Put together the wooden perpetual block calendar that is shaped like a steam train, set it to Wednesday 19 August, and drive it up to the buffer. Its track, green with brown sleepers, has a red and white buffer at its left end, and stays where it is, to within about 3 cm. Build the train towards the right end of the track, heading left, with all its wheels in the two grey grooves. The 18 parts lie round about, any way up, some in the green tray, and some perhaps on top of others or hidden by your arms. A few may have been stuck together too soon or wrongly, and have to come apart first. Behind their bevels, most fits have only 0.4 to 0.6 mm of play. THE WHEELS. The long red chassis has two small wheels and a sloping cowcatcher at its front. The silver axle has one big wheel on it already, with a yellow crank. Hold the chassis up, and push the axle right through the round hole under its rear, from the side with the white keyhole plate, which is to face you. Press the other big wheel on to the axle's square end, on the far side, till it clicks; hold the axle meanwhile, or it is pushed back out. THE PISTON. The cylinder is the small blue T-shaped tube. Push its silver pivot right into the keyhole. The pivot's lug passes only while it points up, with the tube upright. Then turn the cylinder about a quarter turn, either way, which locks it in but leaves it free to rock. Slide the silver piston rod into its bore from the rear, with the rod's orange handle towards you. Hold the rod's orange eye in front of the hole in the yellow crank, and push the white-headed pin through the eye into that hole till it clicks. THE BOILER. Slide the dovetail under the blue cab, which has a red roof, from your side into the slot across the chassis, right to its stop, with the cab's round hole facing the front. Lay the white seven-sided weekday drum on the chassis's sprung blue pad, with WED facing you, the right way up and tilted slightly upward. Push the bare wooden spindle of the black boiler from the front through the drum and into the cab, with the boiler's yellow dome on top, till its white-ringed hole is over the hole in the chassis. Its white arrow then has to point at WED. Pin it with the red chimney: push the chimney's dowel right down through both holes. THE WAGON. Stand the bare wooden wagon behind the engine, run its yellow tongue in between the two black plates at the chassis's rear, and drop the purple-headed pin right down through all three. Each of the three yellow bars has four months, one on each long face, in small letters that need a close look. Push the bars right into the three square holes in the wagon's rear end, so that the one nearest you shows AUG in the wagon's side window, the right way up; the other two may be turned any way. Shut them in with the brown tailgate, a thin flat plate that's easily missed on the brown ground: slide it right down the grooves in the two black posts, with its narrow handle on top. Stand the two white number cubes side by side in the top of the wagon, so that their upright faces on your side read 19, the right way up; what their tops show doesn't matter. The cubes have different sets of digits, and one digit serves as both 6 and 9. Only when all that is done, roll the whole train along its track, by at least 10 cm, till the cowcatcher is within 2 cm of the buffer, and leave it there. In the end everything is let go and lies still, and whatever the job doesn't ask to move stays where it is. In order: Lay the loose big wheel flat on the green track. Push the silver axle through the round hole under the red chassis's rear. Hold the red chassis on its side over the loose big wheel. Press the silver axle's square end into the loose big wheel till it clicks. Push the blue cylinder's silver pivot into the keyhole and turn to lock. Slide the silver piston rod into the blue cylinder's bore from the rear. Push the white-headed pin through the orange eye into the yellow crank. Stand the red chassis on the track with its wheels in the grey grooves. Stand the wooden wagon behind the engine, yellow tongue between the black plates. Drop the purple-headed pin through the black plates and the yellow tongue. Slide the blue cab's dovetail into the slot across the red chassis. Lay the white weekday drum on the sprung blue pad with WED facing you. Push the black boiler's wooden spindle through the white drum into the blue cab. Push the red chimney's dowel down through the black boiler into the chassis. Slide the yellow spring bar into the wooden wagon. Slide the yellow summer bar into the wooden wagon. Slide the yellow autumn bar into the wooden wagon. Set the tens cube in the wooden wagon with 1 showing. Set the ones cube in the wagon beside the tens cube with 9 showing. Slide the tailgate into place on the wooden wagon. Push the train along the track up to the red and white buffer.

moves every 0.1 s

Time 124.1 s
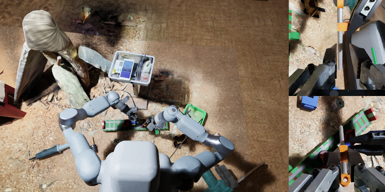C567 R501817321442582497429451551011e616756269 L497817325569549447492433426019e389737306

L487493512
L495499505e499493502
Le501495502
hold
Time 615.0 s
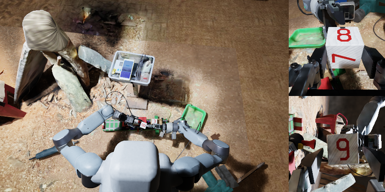C567 R502822320400496505503402481062e614761263 L501819321590534473466516407045e379760279

R492499500
R492499500
R492499500
R493499500
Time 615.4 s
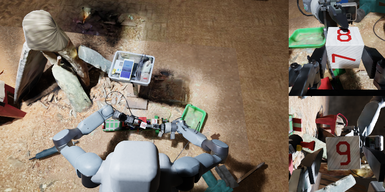C567 R500822320400496505503402481062e614762264 L501819321590534473466516407045e379760279

R496499500
R498499500
R499499501500500500460
R499500501500500500460
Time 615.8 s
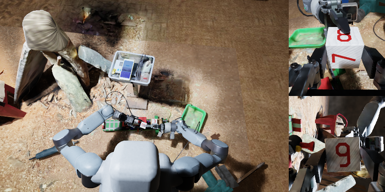C567 R499822320400496505503402481049e613762264 L501819321590534473466516407045e379760279

R499500501500500500460
R499499501500500500460
R499499501500500500460
R499499501500500500460
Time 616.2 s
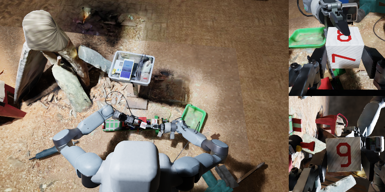C567 R499822320400496505503402481045e613762264 L501819322590534473467516407045e379760279

hold
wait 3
L500500499500500500514
L500500499500500500514
L500500499500500500512
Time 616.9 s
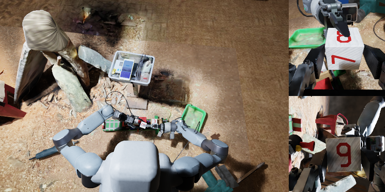C567 R499821321400496505503402481045e613762264 L501819321590533473467516407055e379760279

hold
hold
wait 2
L493499502
L488497503
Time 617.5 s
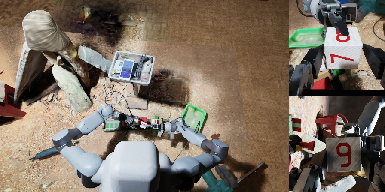C567 R499821321400496505503402481045e613762264 L500819321590533473466516407057e378760278

L490497504
L492496505
L492496504
L491497504
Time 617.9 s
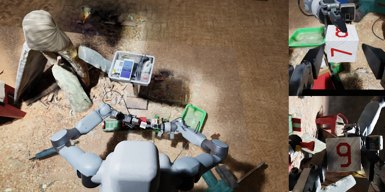C567 R499821321400496505503402481045e613762264 L497817322590534473466516407057e377758278

L492497504
L492497504
L492497504
L493497503
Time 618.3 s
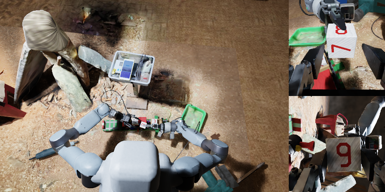C567 R499821321400496505503402481045e613762264 L494817323590534473466516407057e376757277

L496498503
L498499502
L499499502
hold
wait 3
